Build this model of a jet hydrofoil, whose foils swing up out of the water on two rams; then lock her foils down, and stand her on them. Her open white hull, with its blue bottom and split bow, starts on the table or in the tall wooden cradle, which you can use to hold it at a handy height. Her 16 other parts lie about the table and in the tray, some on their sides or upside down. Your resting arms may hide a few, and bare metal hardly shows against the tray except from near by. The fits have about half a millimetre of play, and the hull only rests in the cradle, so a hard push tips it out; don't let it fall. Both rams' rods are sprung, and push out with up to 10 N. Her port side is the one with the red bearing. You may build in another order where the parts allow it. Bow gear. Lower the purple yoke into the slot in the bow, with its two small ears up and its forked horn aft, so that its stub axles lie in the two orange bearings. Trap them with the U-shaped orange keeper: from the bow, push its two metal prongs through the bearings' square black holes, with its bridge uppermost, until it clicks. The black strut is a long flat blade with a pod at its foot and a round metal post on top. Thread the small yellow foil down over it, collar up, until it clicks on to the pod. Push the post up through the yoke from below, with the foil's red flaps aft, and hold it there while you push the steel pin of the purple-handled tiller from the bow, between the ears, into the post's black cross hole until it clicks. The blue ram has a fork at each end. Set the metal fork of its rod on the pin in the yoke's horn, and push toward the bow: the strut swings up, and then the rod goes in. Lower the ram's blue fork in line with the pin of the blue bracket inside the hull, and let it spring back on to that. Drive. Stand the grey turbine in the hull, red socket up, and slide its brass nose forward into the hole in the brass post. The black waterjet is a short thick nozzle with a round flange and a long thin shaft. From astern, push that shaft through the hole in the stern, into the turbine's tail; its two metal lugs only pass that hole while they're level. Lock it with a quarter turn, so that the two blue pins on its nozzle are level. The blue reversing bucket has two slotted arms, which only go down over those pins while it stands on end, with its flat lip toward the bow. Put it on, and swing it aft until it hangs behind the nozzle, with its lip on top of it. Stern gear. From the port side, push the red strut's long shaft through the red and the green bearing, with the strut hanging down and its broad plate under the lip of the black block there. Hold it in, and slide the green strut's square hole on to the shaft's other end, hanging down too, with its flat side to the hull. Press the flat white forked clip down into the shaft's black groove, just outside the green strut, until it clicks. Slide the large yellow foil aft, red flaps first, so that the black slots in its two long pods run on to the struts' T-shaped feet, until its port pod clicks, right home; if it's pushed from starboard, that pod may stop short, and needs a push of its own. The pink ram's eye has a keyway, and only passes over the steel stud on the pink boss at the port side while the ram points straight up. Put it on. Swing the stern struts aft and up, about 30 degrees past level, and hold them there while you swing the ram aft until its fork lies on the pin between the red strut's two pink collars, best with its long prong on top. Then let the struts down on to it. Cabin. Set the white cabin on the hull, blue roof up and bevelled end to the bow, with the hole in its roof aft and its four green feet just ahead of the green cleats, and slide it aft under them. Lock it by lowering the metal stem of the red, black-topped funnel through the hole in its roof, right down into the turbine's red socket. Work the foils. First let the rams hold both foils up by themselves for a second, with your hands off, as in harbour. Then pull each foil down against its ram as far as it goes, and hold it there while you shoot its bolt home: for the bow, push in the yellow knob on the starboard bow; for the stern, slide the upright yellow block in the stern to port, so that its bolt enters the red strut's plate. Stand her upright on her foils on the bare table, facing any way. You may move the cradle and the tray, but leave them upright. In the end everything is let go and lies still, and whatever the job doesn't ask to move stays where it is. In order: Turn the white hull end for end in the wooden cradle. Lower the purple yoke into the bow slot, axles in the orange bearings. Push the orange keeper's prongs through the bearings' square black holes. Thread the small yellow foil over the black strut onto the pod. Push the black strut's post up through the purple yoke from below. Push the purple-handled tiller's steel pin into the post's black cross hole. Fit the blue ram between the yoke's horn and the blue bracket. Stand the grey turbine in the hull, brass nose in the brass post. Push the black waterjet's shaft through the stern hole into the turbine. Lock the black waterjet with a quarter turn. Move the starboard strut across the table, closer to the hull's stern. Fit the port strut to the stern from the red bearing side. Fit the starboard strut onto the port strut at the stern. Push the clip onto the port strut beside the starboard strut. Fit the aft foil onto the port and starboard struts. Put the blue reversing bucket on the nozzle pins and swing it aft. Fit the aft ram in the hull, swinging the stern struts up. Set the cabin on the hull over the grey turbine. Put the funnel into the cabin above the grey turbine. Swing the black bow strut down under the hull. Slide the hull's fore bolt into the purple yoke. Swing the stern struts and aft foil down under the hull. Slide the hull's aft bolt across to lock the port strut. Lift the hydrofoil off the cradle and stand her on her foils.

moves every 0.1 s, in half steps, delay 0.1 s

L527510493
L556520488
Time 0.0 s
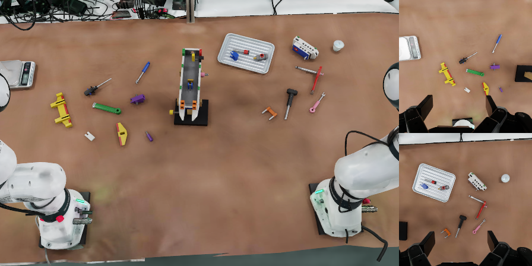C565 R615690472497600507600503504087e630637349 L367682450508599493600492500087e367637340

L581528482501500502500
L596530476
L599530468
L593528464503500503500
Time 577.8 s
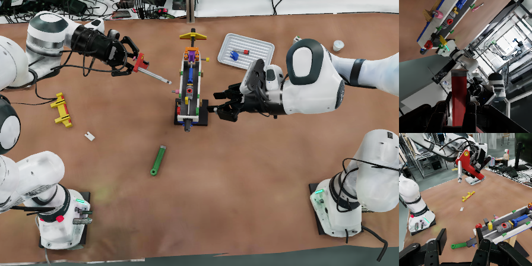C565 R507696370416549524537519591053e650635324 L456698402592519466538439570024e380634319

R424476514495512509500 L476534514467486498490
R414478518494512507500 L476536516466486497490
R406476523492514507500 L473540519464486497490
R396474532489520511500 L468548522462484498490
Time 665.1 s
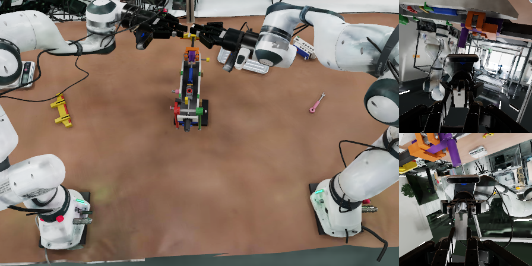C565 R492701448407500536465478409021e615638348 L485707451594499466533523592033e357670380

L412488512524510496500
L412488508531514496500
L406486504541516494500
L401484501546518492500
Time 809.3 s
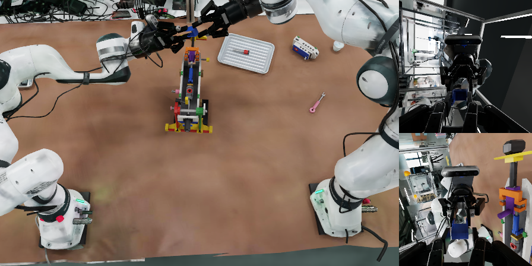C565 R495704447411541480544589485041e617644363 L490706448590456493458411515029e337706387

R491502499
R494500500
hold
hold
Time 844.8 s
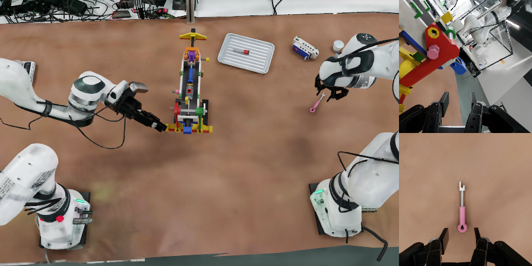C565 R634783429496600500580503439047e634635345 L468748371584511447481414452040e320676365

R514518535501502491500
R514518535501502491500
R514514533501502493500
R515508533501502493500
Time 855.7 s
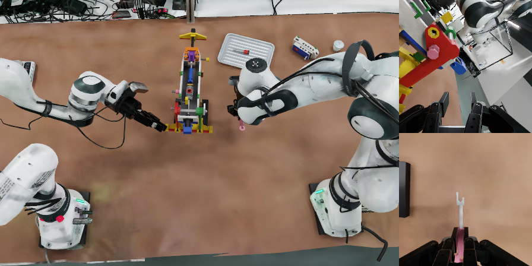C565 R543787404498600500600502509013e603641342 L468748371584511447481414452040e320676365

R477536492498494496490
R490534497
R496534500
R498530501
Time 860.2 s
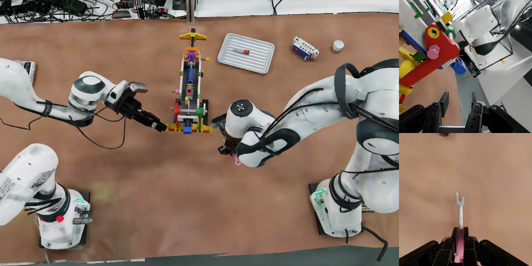C565 R533793366501600498589500546013e601640334 L468748371584511447481414452040e320676365

R485488405503482501490
R489488414503484501490
R488492418503486501490
R490496428503486501490
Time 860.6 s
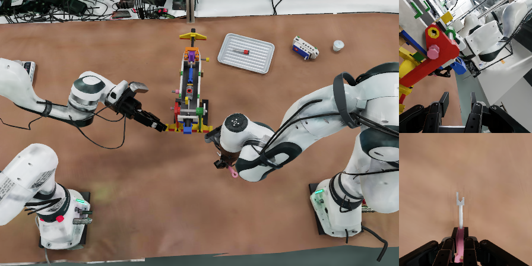C565 R529794353501600497583501555013e600640331 L468748371584511447481414452040e320676365

R494496444504490500490
R499510461504494498490
R504522477
R506524489
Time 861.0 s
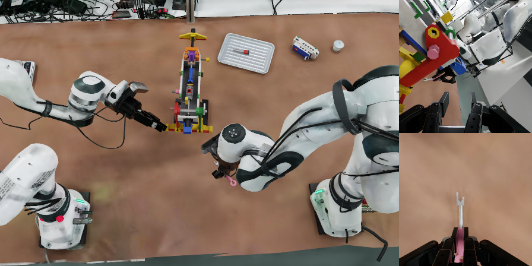C565 R526794344500600497579501561013e599640329 L468748371584511447481414452040e320676365

R506528493
R505528496
R504526494
R502518495
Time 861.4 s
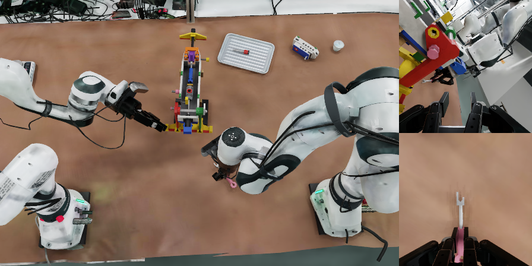C565 R527798344501600498579501562013e597641329 L468748371584511447481414452040e320676365

R502514495
R500510496
R500510496
R500510494
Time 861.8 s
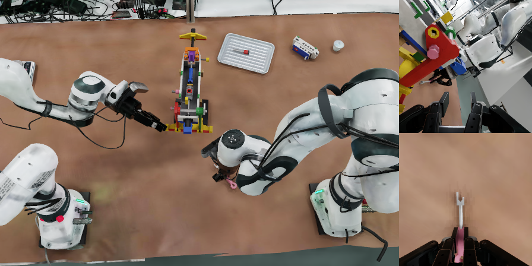C565 R527800344501600498579500562013e594643329 L468748371584511447481414452040e320676365

R500512496
R500514496
R500510496
R500508496
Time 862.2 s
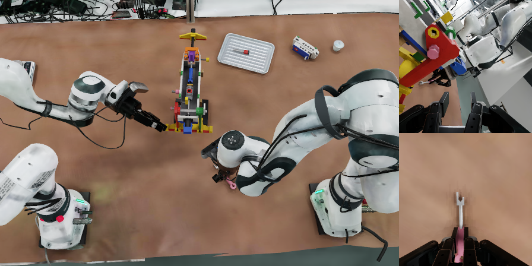C565 R527801344501600499579500562013e593643329 L468748371584511447481414452040e320676365

R501504497
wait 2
R503500497
R503500497
R503500497
R503500497
R503500497
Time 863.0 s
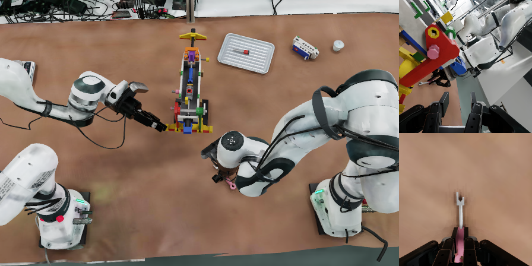C565 R527802344501600499579500562013e592644329 L468748371584511447481414452040e320676365

R503500497
hold
hold
hold
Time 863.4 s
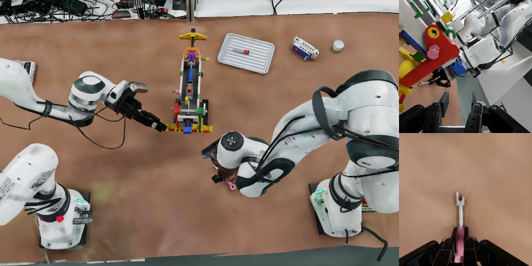C565 R527802343501600499580500560013e592644328 L468748371584511447481414452040e320676365

hold
hold
hold
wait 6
R500498500501500502514
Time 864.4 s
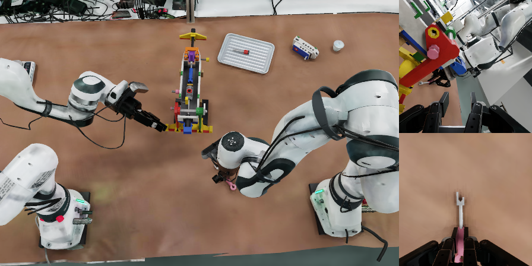C565 R527802343501600499580500560013e592644328 L468748371584511447481414452040e320676365

R500498500501500502512
R500498500500500500512
R502498499500500500505
hold
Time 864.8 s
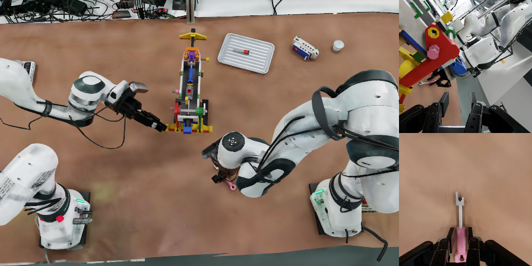C565 R527802343501600499580500560026e593644328 L468748371584511447481414452040e320676365

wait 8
R500468500
R498438501
R498408501
R503416501
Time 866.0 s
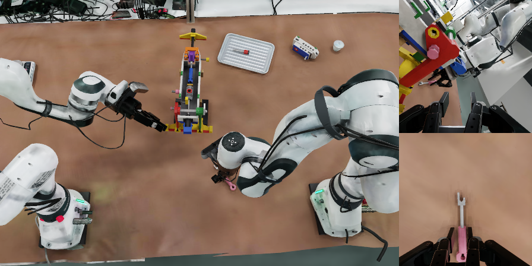C565 R526800343500600500580500560025e595643328 L468748371584511447481414452040e320676365

R504412509493508503500 L493510473
R506418515489514509500 L484520446
R506418521485520510500 L478528418
R509438518486516508500 L477524427
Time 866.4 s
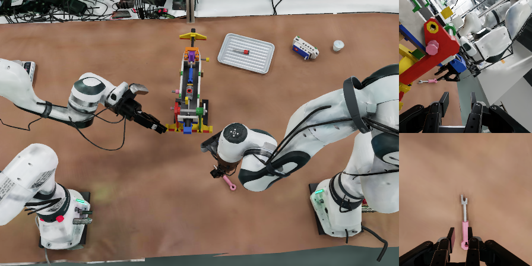C565 R525788345497600498582504557025e605638329 L468749368584512447482414453040e320676365

R508442520484516513500 L490506422510506498500
R505446522479520517500 L502488421518512501500
R506456519481516516500 L509482432520512502500
R502454525480520521500 L527468444528518506500
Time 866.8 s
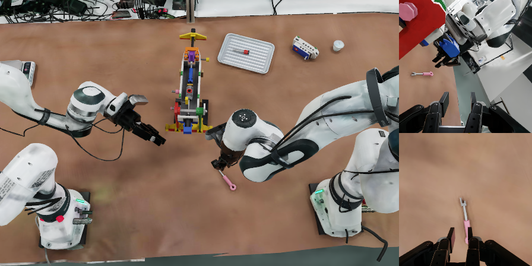C565 R524780348490599492588513546025e613636329 L467750358582513444480415451040e319676364

R499452529479524524500 L535462460534522510500
R496458523483518522500 L528472473529520512500
R496456528482520525500 L537474479534522519500
R492452529481522527500 L543476483538526524500
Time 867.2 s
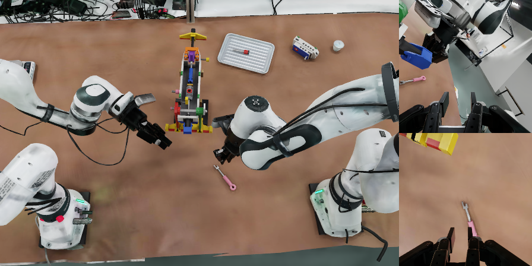C565 R524775352480597486591524533025e618634330 L473741352577519440474422443040e323671364

R494458522484518524500 L535486490532522521500
R493454526484520524500 L541480490535524522500
R491450525481524527500 L543478489540528523500
R491456521484518524500 L531484492532524519500
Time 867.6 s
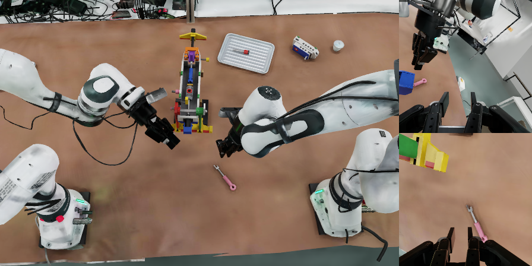C565 R524771357468593481592535518025e623634331 L481735350570532436472430434040e331663363

R491452525483520526500 L538482493535526522500
R487446527480524530500 L543484493540528523500
R484442530478530535500 L549490493544532523500
R483440533476530538500 L555498493547532526500
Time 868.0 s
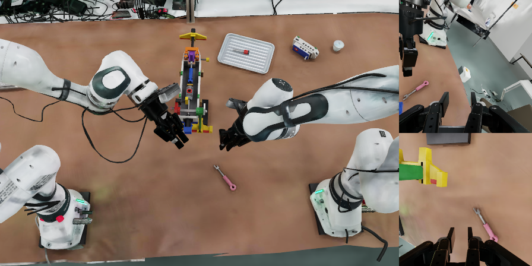C565 R523766362455587479589546502025e627633332 L488728348561545435467440428040e342655361

R483442533475532538500 L556522494550532527500
R481446534475530538500 L556540499552532526500
R478450537475530538500 L551566503552532526500
R475454540475532538500 L547584509552532526500
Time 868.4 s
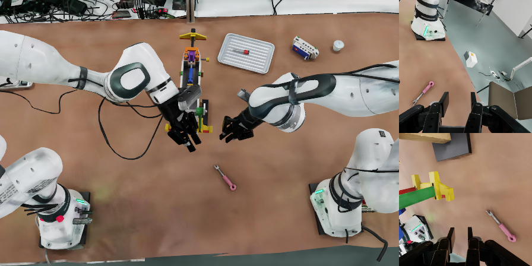C565 R522761369439577480579558479025e631633333 L498728345547562437459453422040e358647357

R471458546476532538500 L542594513553532524500
R469460551479532539500 L539596516551534520500
R470466543487522531500 L525570520541526516500
R468472550489524531500 L526564522539526512500
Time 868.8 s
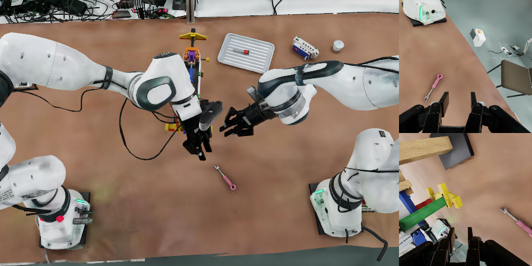C565 R521757375425564483564564458025e633633335 L506741343532578447451465420040e377644352

R468478559487526531500 L527566524539526512500
R470484553491522525500 L519554527532520511500
R473492565491524525500 L527560519532520511500
R472494574489528526500 L534564514535522512500
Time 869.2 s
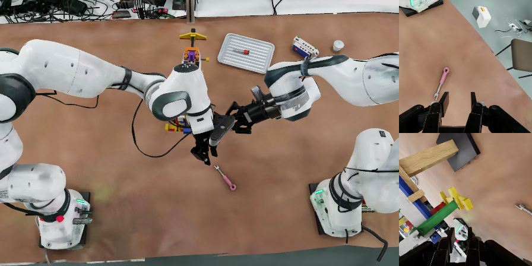C565 R520755379416553487551566445025e632634336 L510751343521588457442476422040e388645351

R473494567493524525500 L529552514528518510500
R470496575493526525500 L538560508528518510500
R464496582492530527500 L541566511530520509500
R466496575496524523500 L535556516525516507500
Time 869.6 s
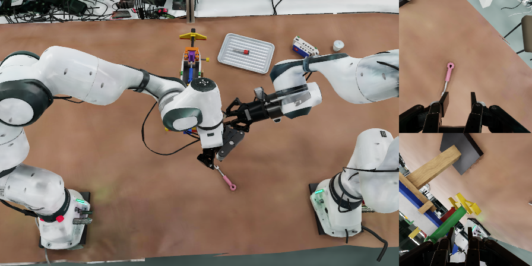C565 R518754384410544494536565433025e628634337 L515760343513595471434486426040e398648350

R449508566502518516500 L539562512525518509500
R429516559505514511500 L543568515530520509500
R430514550508510510500 L535554518525516509500
R440512539509506507500 L536556514524516512500
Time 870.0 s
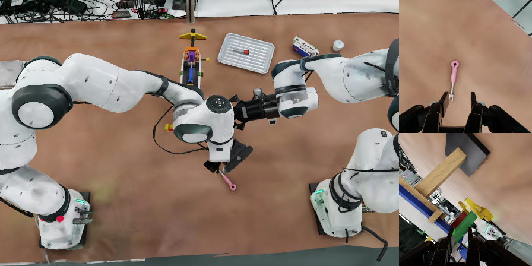C565 R514755389407537500525563426025e621635338 L520770342507598483427494432040e407653351

R456510531510502504500 L531552518524514512500
R468502528510502504500 L527550524524514512500
R475494528510504504500 L521540524521510509500
R476490525510504504500 L514534524514506507500
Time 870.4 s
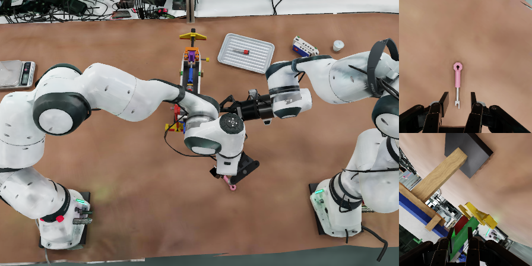C565 R511758391407537500525563426025e615636339 L525778340503600493421498439040e416659350

R476488525510504504500 L505528528511502506500
R476490525510504504500 L500522532509500505500
R476490525510504504500 L498520531509498505500
R476490525510504504500 L501516528508498503500
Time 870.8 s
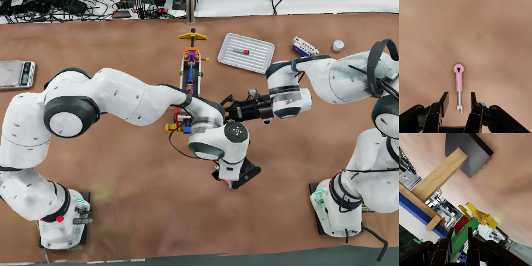C565 R511758391407537500525563426025e614636339 L526784340501600496419498441040e420662350

R476490525510504504500 L502516525508498503500
R476490525510504504500 L503514523508498503500
R480494519508502503500 L503514523507498501500
R486500512507500501500 L503510523505498502500
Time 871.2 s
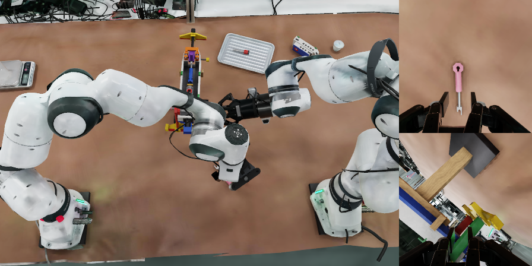C565 R509756393406535502522565427025e614636339 L526787341500600497419498441040e421664350

R492506507 L504504524505498502500
R498506505 L506500526504498500500
R500504504 L506496526506498500500
L504496524506498500500
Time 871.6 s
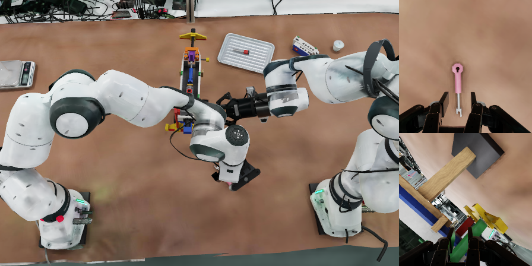C565 R508757393407535503523566428025e613637339 L526788341500600497419498441040e422664350

L504496524506498500500
L503496523506498500500
L503496523506498500500
L503496523507498501500
L501496523507498501500
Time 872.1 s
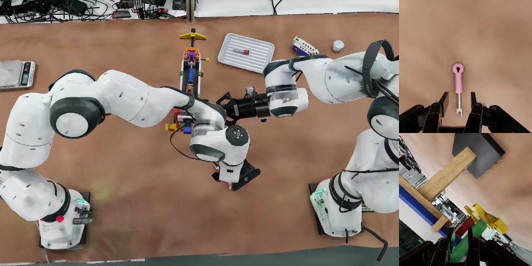C565 R508757393406535503523566429025e612637339 L526788341500600497419498441040e422664350

L501496523505498502500
L502496525505498502500
L502496525504498500500
L502496525505498502500
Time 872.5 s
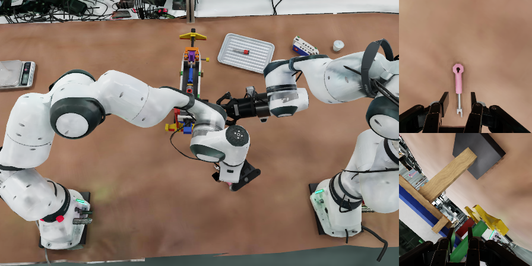C565 R508757394406535503522567429025e612637339 L526788341500600497419498441040e422665350

L501496523505498502500
L501496523505498502500
L499498524505498502500
L499498524505498502500
L499498524505498502500
L499496524505498502500
L501496523505498502500
L499496520
L499496518
L498498516
